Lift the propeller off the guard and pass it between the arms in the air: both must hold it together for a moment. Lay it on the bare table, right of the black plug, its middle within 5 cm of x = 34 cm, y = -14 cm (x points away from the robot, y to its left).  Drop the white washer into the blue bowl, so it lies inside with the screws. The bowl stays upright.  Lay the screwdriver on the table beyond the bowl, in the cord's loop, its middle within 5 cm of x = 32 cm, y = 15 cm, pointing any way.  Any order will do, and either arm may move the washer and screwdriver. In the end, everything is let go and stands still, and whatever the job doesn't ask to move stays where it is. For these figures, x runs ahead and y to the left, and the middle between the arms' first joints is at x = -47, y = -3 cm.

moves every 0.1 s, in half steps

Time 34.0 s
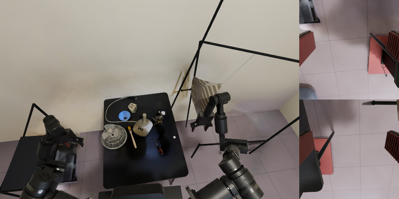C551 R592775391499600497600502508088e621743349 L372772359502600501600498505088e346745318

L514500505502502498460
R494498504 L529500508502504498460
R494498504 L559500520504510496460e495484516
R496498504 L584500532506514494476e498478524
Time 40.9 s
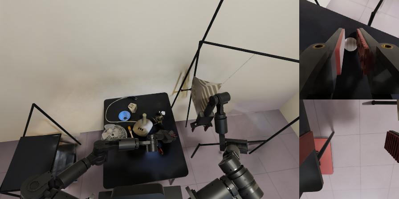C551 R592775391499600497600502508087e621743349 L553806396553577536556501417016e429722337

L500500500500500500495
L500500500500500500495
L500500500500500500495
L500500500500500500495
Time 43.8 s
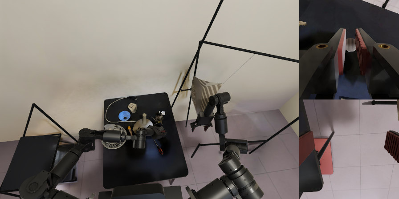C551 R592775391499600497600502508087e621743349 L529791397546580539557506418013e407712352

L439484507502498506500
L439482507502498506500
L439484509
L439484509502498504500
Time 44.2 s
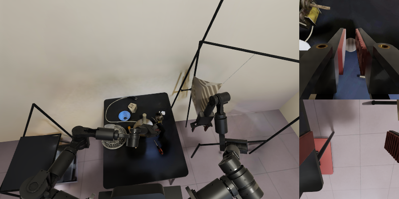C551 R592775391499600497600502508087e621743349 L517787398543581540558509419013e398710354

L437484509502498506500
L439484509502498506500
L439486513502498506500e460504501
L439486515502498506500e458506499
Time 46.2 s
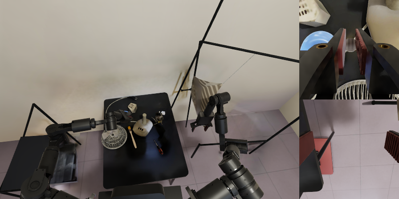C551 R592775391499600497600502508087e621743349 L461783427522586547559526424013e366704354

L453508543
L453510541502498504500
L453518539502496506500
L457524539502498506500
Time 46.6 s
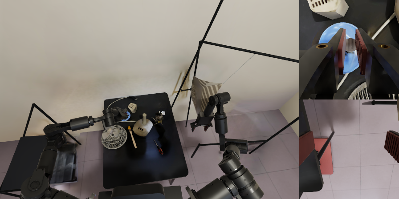C551 R592775391499600497600502508087e621743349 L451785435518586548559530425013e364704353

L466532531
L474540524500498502500
L487540513e506526494
L496534506e506526494
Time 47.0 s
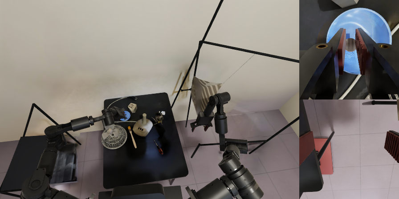C551 R592775391499600497600502508087e621743349 L445793440516586548560531426013e364707352

L502524500
L500516500
L500506502
hold
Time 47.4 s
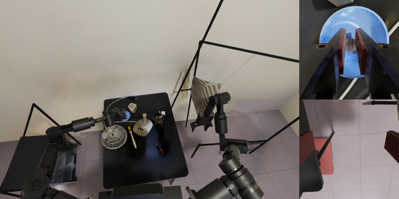C551 R592775391499600497600502508087e621743349 L446796440516586548559530425013e364709352

hold
hold
hold
L500500500500500500522
L502500500500500500522
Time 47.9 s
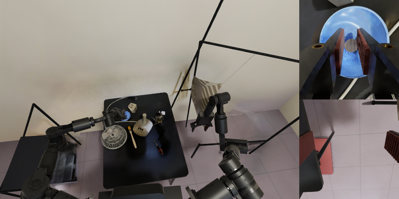C551 R592775391499600497600502508087e621743349 L446796440517586548559530425024e364709352

L500500500500500500517
hold
hold
hold
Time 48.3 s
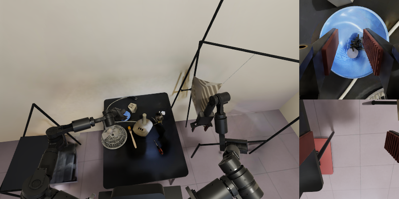C551 R592775391499600497600502508087e621743349 L446796440517586548559530425033e364709352

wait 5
R486496501500502504460 L500488496
R474492504502502506460 L499474492
R439484509503504514467 L488448477498490498500
R411478515502508522487e469496514 L481426462494480498500
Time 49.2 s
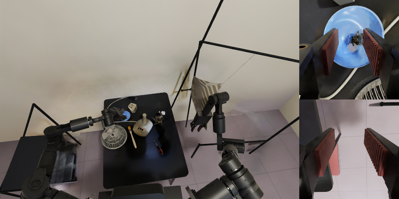C551 R583773393491600498600509504040e616743351 L444789436514587548564529429033e362706352

R388472518504510526500e461496515 L468430441488462493529
R378468519504508528500 L459440427485446489529
R370468520504508530500 L456456424483442491521
R370466520506510531500 L458468425481440491500e504506500
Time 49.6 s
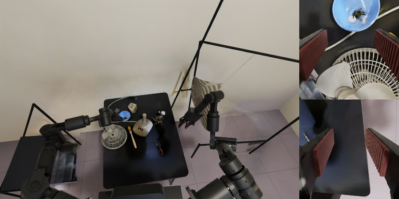C551 R558767397471596503595530497043e604744353 L435777422502591541590516459062e360703352

R370466518506510531500e444508496 L458474425479440488500e504510498
R370466518504510530500e448508492 L462474423479440488500
R372468516504508530500 L459476427481442491500
R372468516504510530500 L463476431483446489500
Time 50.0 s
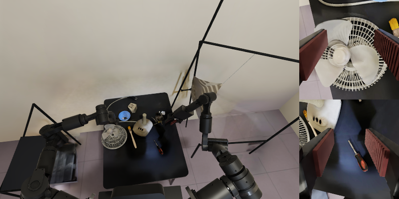C551 R531760402451586509586550490043e591746350 L427772406496596526600504503062e360703352

R372468516504510530500 L470480444487456491500
R372466518506510531500 L475484456488464495500
R372466518504510528500 L482490471492476495500
R370466516504510530500 L489494483496488498500
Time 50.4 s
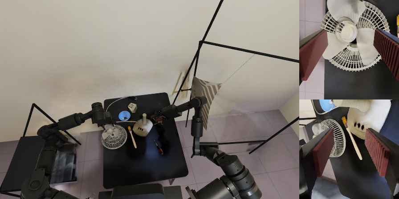C551 R505753406434573517572568486043e578749344 L423769398495598518597500526062e357703351

R370466516504512530500 L495498492498494500500e502510498
R374470517504512530500 Le504510498
R379470515504510528500
R385472513502510526500e476510466
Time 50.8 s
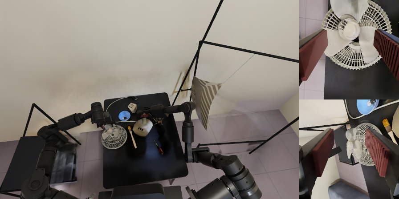C551 R481746410423558525556581484043e566751335 L422769397495598517596500527062e357704351

R403474511502508522500e498510480
R425484508503504516500
R450490504501504512500
R468494502501502508500e520506504
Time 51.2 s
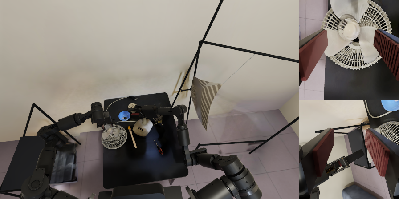C551 R464741412417546530543589482043e564753331 L422769397495598517596500527062e357704351

R486498501e529504514
hold
hold
hold
L500514502
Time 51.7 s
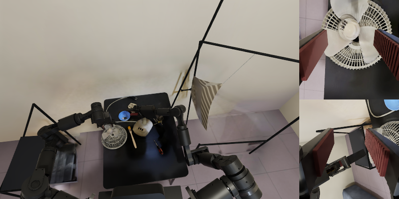C551 R463742412417546530543589483043e567753332 L422770397495598517596500528062e357705351

L498528504
L494548504498498500500
L492566505
L494562506
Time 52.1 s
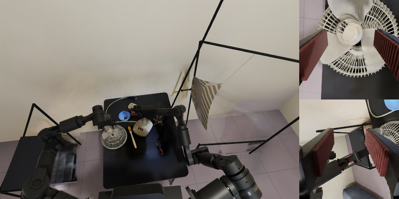C551 R463742412417546530543589483043e567753332 L421779398495598517596500528062e356709349

L494550504
L496534502500498498500
L498524500
L498512500
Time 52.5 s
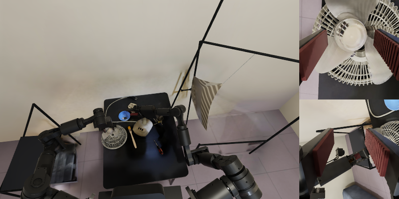C551 R463742412417546530543589483043e567753332 L421786398496599517596499529062e355712348

hold
hold
hold
L500500500500500500495
L500500500500500500495
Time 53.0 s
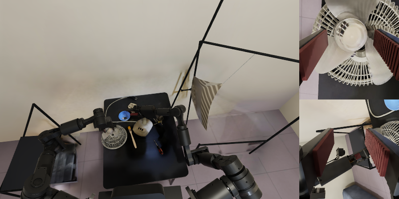C551 R463742412417546530543589483043e567753332 L421786398496599516596499529061e355712347

L500500500500500500490
L500500500500500500490
L500500500500500500490
L500500500500500500490
